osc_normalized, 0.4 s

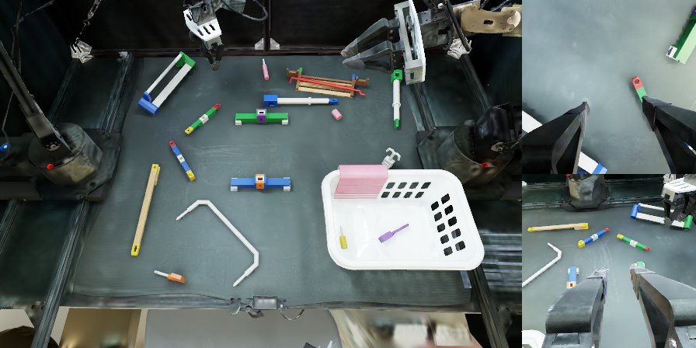R 45 -143 302, 7 94 -33, 100 -7 2, 17. L 253 142 119, -5 -17 -98, -88 -46 13, 45. Camera -399 -5 674, 50 2 -87, 1 -100 -2

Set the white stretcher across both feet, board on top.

[0.000, 0.000, 0.000, 0.000, 0.000, 0.000, 0.48, 0.089, 0.304, 0.033, -0.091, 0.026, 0.279, -0.52]
